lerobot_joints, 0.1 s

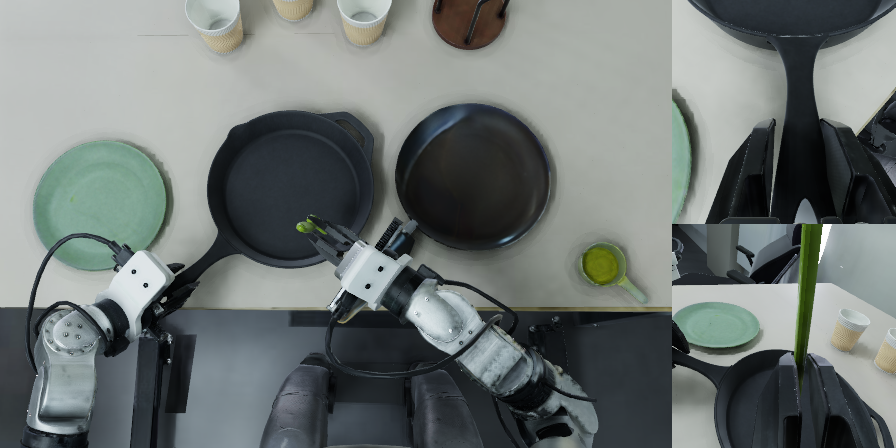R joints -32 -23 26 -37 29 44 5, 287 54 178, 60 80 -10, 80 -57 21, 6. L joints 8 66 18 -18 -33 38 -51, 248 219 65, 50 -52 -70, -72 -69 0, 25. Camera 149 8 865, 20 3 -98, 0 -100 -3
{"right_j1.pos": -32.1, "right_j2.pos": -23.2, "right_j3.pos": 25.7, "right_j4.pos": -37.4, "right_j5.pos": 29.2, "right_j6.pos": 43.7, "right_j7.pos": 4.7, "right_grip.pos": 7, "left_j1.pos": 8.0, "left_j2.pos": 66.2, "left_j3.pos": 18.1, "left_j4.pos": -18.1, "left_j5.pos": -32.8, "left_j6.pos": 38.3, "left_j7.pos": -50.7, "left_grip.pos": 30}

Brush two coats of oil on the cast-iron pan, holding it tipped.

{"right_j1.pos": -25.2, "right_j2.pos": -29.4, "right_j3.pos": 18.9, "right_j4.pos": -42.8, "right_j5.pos": 32.0, "right_j6.pos": 42.3, "right_j7.pos": 7.6, "right_grip.pos": 0, "left_j1.pos": 8.0, "left_j2.pos": 66.2, "left_j3.pos": 18.1, "left_j4.pos": -18.1, "left_j5.pos": -32.8, "left_j6.pos": 38.3, "left_j7.pos": -50.7, "left_grip.pos": 0}
